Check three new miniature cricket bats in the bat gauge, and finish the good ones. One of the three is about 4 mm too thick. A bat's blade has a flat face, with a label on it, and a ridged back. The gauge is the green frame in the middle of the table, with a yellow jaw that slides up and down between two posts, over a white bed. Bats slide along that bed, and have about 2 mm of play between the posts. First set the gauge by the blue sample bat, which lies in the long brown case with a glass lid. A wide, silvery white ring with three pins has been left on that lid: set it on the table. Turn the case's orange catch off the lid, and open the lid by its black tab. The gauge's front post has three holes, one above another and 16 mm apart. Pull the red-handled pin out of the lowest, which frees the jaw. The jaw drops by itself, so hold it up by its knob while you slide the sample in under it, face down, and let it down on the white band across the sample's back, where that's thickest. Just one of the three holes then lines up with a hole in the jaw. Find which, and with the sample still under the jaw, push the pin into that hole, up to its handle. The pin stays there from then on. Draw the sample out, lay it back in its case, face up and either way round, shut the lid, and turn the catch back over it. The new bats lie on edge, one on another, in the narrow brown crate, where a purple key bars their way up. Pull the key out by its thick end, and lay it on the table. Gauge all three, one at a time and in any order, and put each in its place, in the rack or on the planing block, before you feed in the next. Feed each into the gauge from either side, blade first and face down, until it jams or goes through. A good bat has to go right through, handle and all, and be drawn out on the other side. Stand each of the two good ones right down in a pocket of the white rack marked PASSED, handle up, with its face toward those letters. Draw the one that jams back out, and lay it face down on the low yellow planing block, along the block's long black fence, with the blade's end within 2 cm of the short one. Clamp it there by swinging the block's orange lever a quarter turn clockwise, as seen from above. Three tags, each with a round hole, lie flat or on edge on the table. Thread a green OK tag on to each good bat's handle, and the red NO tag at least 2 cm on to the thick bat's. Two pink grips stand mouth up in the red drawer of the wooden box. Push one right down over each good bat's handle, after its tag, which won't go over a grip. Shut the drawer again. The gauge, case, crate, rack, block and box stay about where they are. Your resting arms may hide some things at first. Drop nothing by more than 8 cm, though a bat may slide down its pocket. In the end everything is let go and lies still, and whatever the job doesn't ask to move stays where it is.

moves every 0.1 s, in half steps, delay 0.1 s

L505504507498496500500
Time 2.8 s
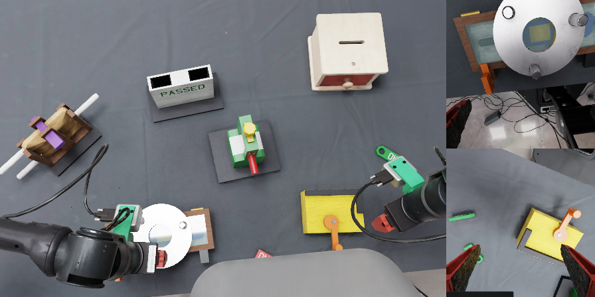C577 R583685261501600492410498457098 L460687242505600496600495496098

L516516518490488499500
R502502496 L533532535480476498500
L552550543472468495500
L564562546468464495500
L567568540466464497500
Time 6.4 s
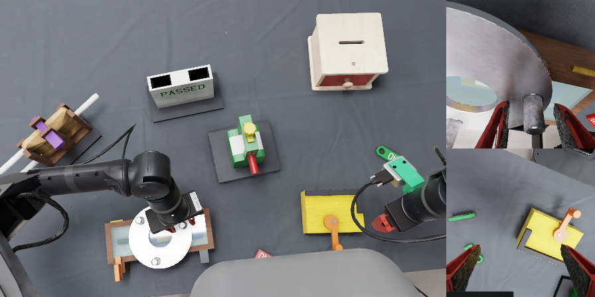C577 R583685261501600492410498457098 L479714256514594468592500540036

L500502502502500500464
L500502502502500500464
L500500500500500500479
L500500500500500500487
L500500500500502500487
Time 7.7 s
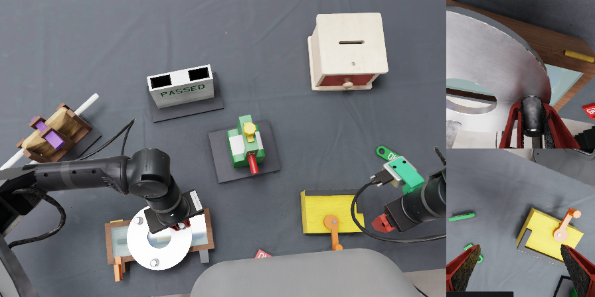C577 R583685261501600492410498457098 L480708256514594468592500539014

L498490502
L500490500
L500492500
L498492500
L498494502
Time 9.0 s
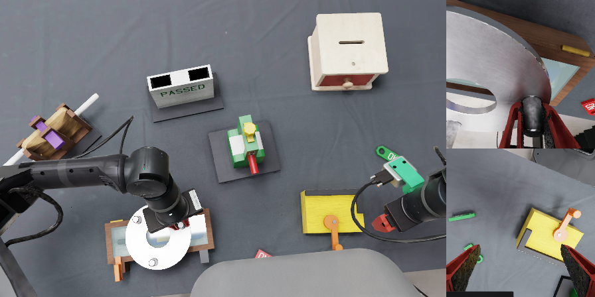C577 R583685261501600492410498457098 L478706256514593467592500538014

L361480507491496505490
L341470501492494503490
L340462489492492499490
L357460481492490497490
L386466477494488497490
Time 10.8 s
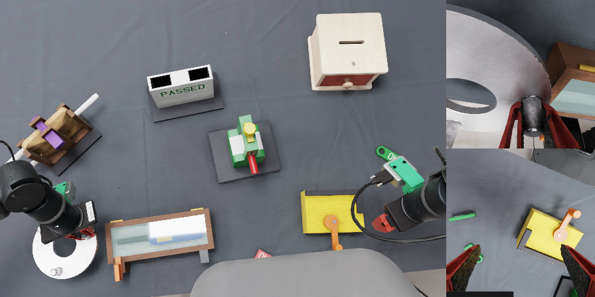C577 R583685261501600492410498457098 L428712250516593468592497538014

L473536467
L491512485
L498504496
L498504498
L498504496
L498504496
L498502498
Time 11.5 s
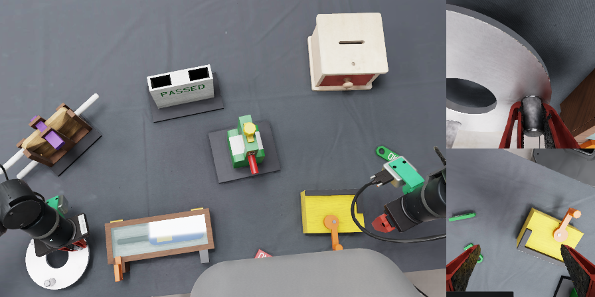C577 R583685261501600492410498457098 L422718245514594468592500540014

hold
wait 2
L500512500
L502524500
L504530500
L504526500
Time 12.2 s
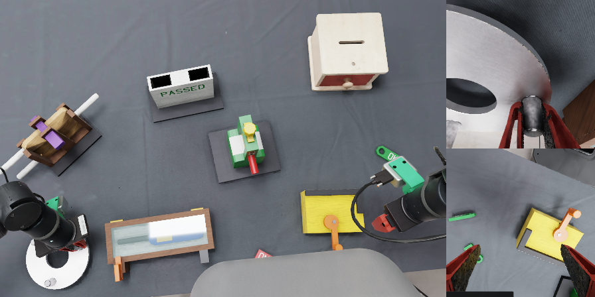C577 R583685261501600492410498457098 L422721245514594469592500540014

L506516501
L504510500
L502510502
L502510502
L502506502
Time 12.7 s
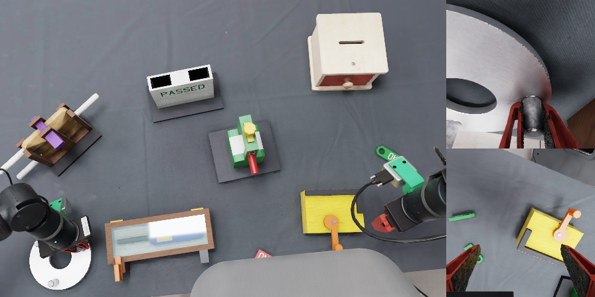C577 R583685261501600492410498457098 L422724244514594468592500540014

L504504502
L504502502
hold
L502502502500502500523
L502502502500502500523
L502502502500500500517
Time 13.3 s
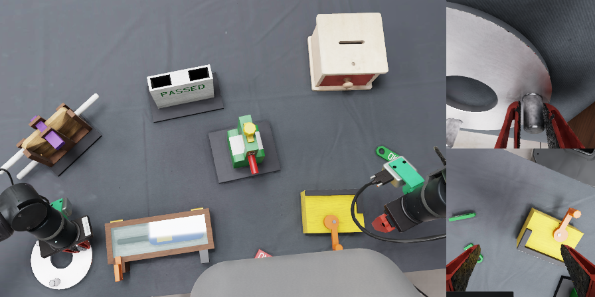C577 R583685261501600492410498457098 L422725244514594468592500540026

hold
hold
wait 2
L498488504
L495476508
L495468512
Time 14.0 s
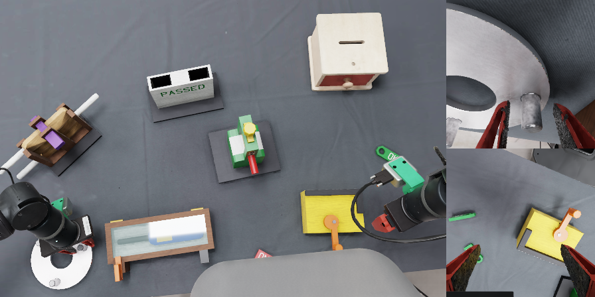C577 R583685261501600492410498457098 L422724245514594468592500540036

L495468514
L495468512
L493476509
L495474506
L498468500
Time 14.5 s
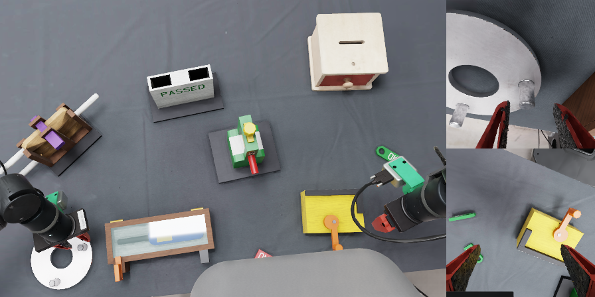C577 R583685261501600492410498457098 L422718247514594468592500540036

L498476500
L496490502
L496496500
L498496498
L498496498
L498498498
hold
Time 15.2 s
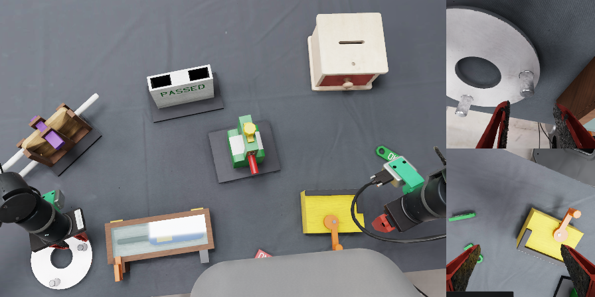C577 R583685261501600492410498457098 L421715247514594468592500539036

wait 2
L559482493497512492500
L656444466488534481500
L677432454486544477500
L610458478495534486500
L534488499500514496500
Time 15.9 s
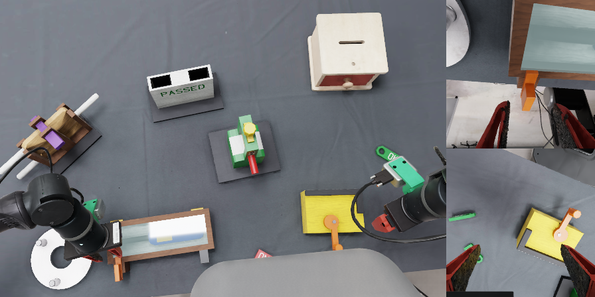C577 R583685261501600492410498457098 L445706240517589458597493523036

L504500504
hold
hold
L497506490500504504500
L489516465501510512500
L490518457501512514500
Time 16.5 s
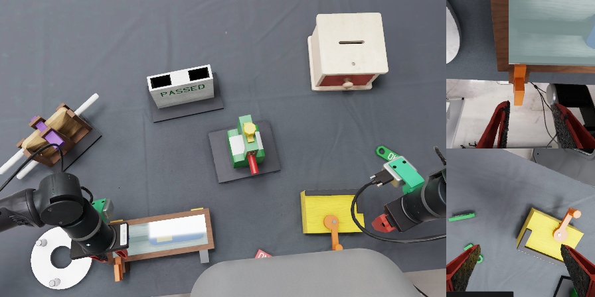C577 R583685261501600492410498457098 L445705239513590459598495519036

L499510468497508506500
L503504488
L502502496
L502502496
L502502496
L502502496
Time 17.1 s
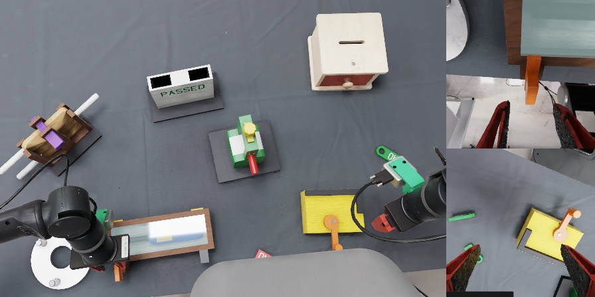C577 R583685261501600492410498457098 L444707235507590458599500516036

hold
hold
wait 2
L502506498500500500495
L502510496500500500495
L503518492
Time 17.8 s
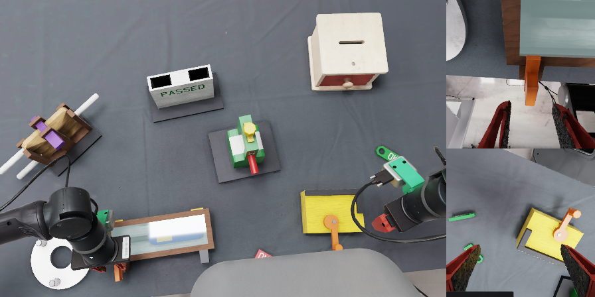C577 R583685261501600492410498457098 L444708234507590458599500515033

L503526488
L503528486
L503520488
L501514492
L502510496
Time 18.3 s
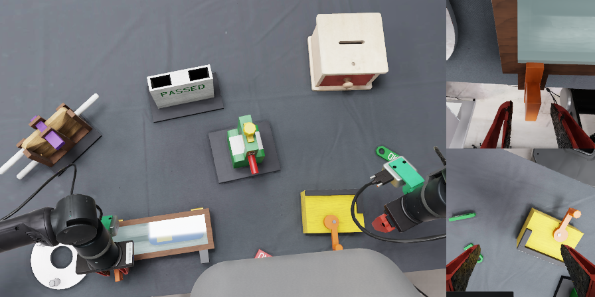C577 R583685261501600492410498457098 L445712232506590458599500514031

L500508496
L500506498
hold
L500502502500498500495
L500500502500498500495
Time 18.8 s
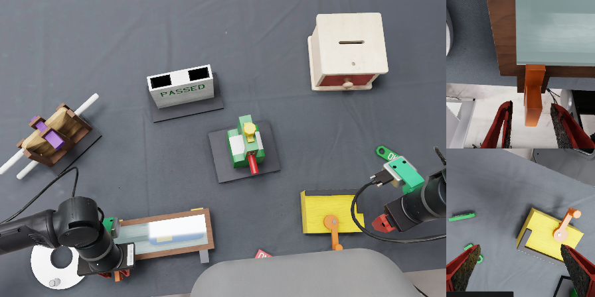C577 R583685261501600492410498457098 L445714231506590457599500514030

L500500502500498500494
L498500502500500500494
L498500502500500500494
L498500502500500500494
L500500500500500500494
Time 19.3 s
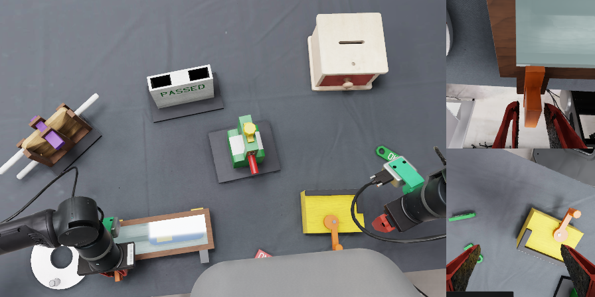C577 R583685261501600492410498457098 L445714231507590458599500514020

L500500502500500500494
L500500500500500500494
L500500500500500500495
L500500500500500500495
L500500500500500500495
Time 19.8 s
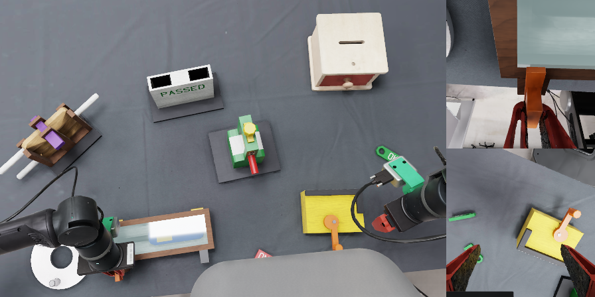C577 R583685261501600492410498457098 L445714231507590457599500515010

L500500500500500500495
L500500500500500500495
L502500500500484500507
L502498500500470500500
L506498501500462498500
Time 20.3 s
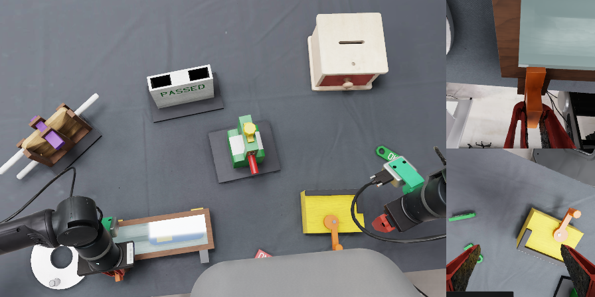C577 R583685261501600492410498457098 L445714231509590458598500520010

L504498500500464498500
L502500500500464500500
L502500500500464500500
L502500500500464500500
L502500500500464500500
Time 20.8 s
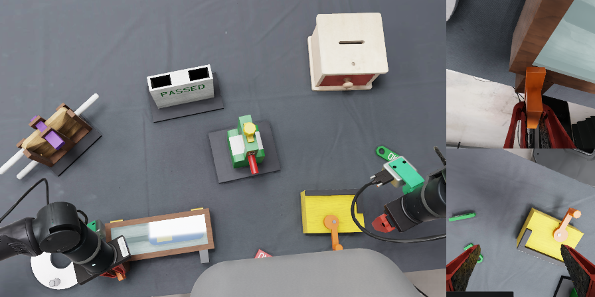C577 R583685261501600492410498457098 L446714232522590463586500550010

L502500502502464500500
L502500502502464500500
L502500502502464500500
L502500502502464500500
L500500502502464500500
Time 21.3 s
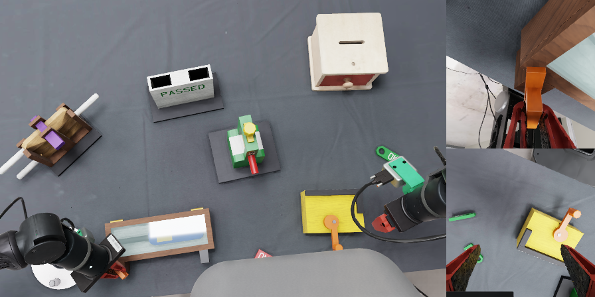C577 R583685261501600492410498457098 L447714233532590472566500575010

L500500502502464500500
L500500502502464500500
L500500502502466500500
L500500504502466500500
L500500502502466500500
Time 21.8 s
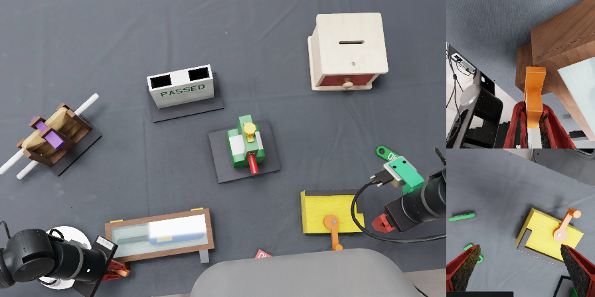C577 R583685261501600492410498457098 L447714234539591484539500592010

L500500502502464500500
L500500504502466500500
L498500502502466498500
L498500502502466500500
L498500502502470500500
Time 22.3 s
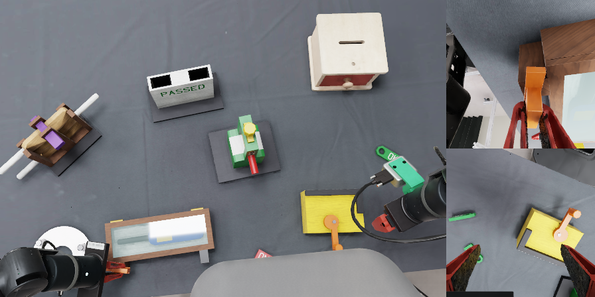C577 R583685261501600492410498457098 L447714235542591497507500600010

L498502500500476500500
L498500500502482500500
L498500500502488500500
hold
hold
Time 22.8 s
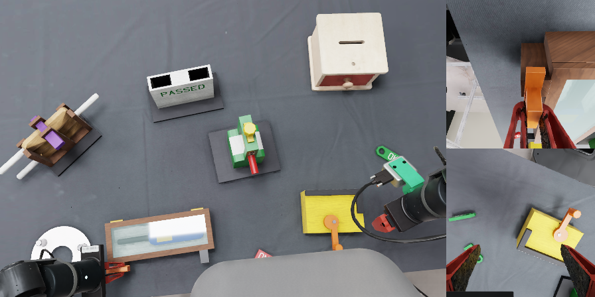C577 R583685261501600492410498457098 L447714235542590505490499599010

hold
hold
L498500500500500502520
L498500498500500502520
L500500498498498500513
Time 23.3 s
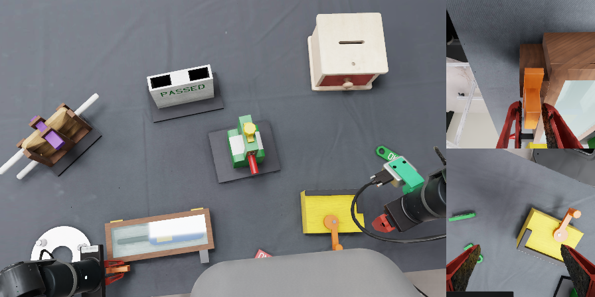C577 R583685261501600492410498457098 L447714235542591506489498599023

hold
hold
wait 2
L496490500
L492478499
L486472503
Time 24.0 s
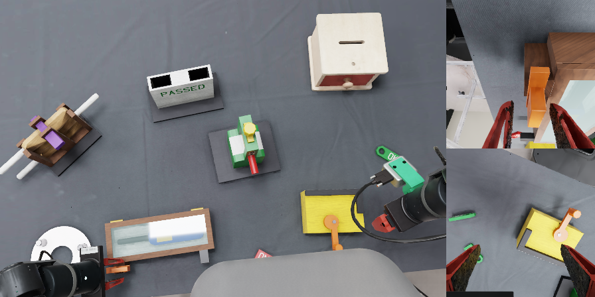C577 R583685261501600492410498457098 L447713234543590505488500599030

L484470505
L482468504
L487478505
L491478505
L498472504
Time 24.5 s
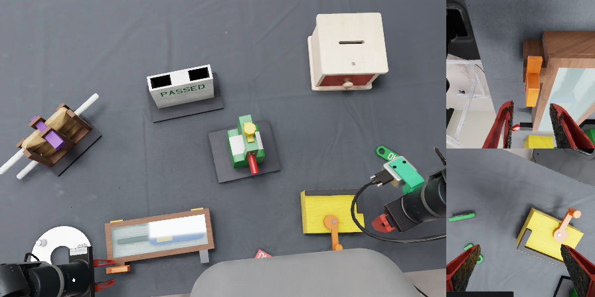C577 R583685261501600492410498457098 L444707234542590505488500599030

L498478504
L497490506
L498498502
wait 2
L506500503502508500500
L520506500498522500500
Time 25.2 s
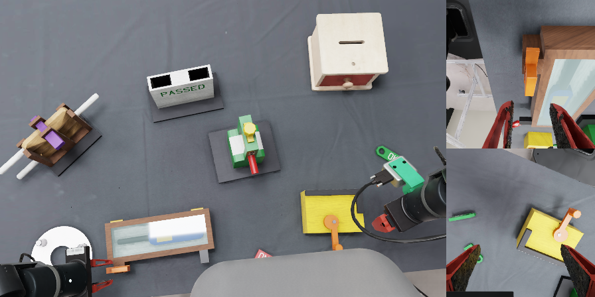C577 R583685261501600492410498457098 L444704234542591505489500599030

L540510500490538501500
L560510504488556499500
L570506508488570499500
L570498506488578499500
L568488506488582499500
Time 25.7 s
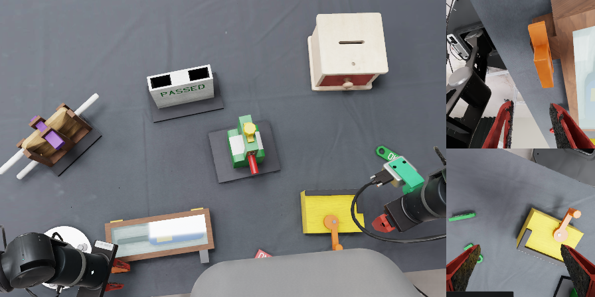C577 R583685261501600492410498457098 L452706232536591478530511595030

L556482507490574499500
L543482510494562499500
L527488511498540500500
L517494508500518500500
L508498505
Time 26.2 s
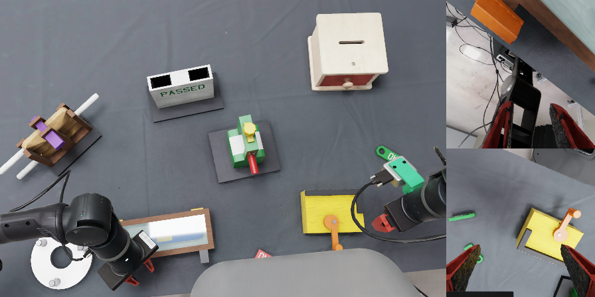C577 R583685261501600492410498457098 L462703232519588457571517568030

L502500504
hold
hold
hold
hold
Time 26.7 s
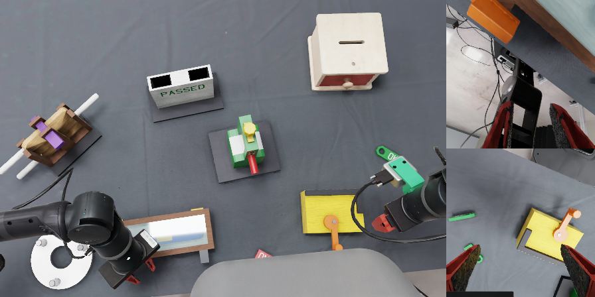C577 R583685261501600492410498457098 L462703232519588457571518568030

L506504505500504498500
L523514514503518494500
L548526525503534490500
L575536531503548486500
L598542529502556482500
L610540522502560480500
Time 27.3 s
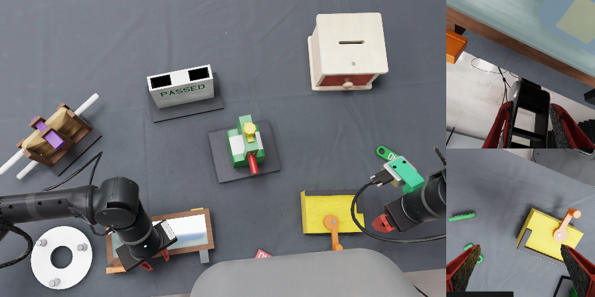C577 R583685261501600492410498457098 L470708239514589456586511549030

L611534512502554482500
L598526503501544484500
L569516496499530490500
L537508493498514496500
L514504495
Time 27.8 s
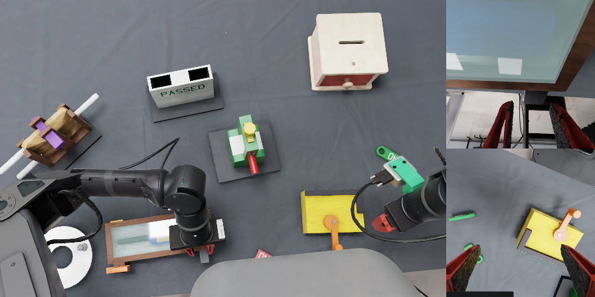C577 R583685261501600492410498457098 L490714242507588453599500515030

L502502496
L500502496
L500502496
L500502496
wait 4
L498506498500500500510
L496514496500500500510
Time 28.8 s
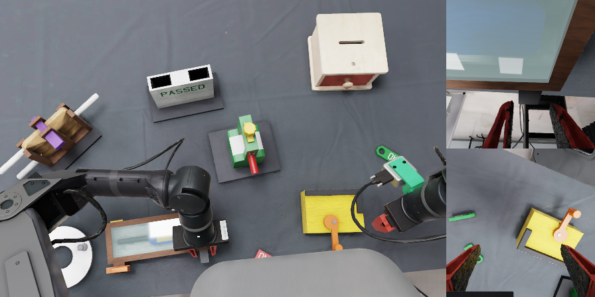C577 R583685261501600492410498457098 L490714241507588453599500514032

L499522490500500500506
L499526486
L501526484
L501520486
L501514490
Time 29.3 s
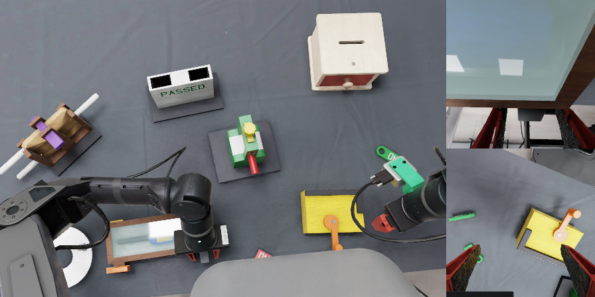C577 R583685261501600492410498457098 L491719239507588453599500514040

L501510494
L500508496
L500504500
hold
L498500502500498500495
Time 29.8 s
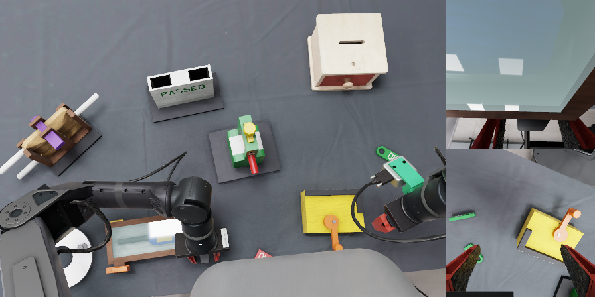C577 R583685261501600492410498457098 L491721238507588453599500514040

L498500500500498500495
L500500500500500500490
L500500500500500500490
L500500500500500500490
L500500500500500500490
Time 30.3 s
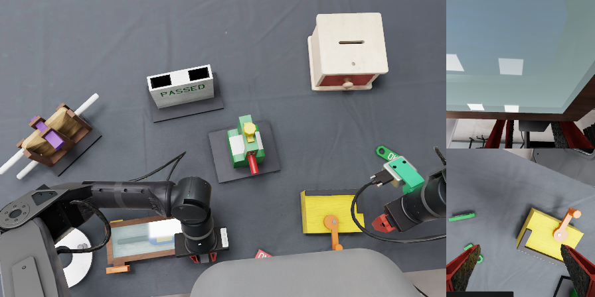C577 R583685261501600492410498457098 L491721238507588453599500514026

L500500500500500500490
L500500500500500500490
L500500500500500500490
L500500500500500500495
L500500500500500500495
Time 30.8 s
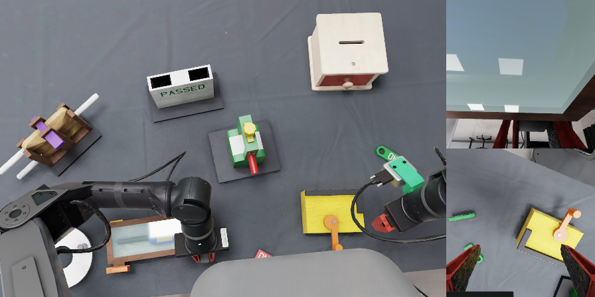C577 R583685261501600492410498457098 L491721238507588453599500514020

L500488500500500500495
L500476502500500500505
L500478502
L500474504
L500470504
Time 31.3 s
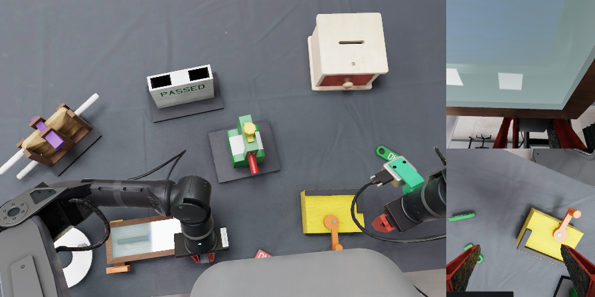C577 R583685261501600492410498457098 L491719238507588453599500514020

L499464506
L499462508
L499464510
L499464510
L499466514
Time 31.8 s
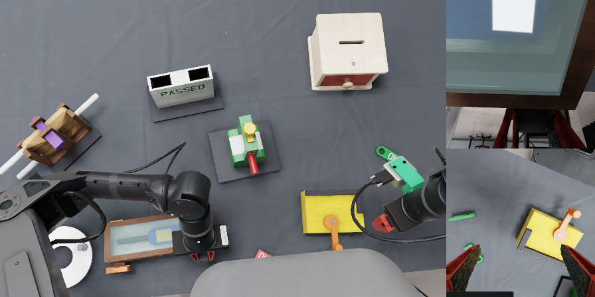C577 R583685261501600492410498457098 L490712239507588453599500514020

L497466516500500500500
L496468518
L498468518
L498468520
L498470522
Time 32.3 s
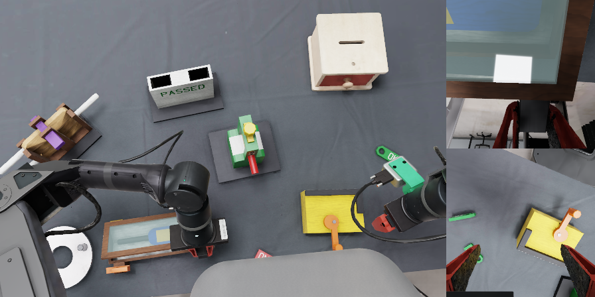C577 R583685261501600492410498457098 L490706242507588452599500515020

L498470522498500500500
L496472524
L496472526
L498474526
L495474528
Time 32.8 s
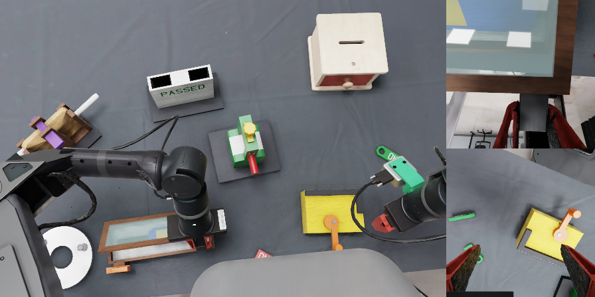C577 R583685261501600492410498457098 L489700246507587451599500514020

L495476530
L495476532
L497478532
L495480534
L495482536
